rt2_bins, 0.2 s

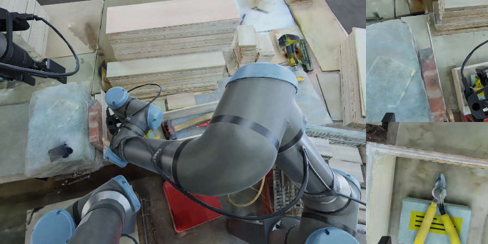R 398 251 103, 0 0 -100, 90 43 0, 88. L 387 418 500, 26 2 -96, 10 -99 0, 87. Camera 72 4 938, 42 5 -90, 6 -100 -3

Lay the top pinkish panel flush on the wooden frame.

0 128 128 136 128 128 128 0 128 128 128 128 128 128 0
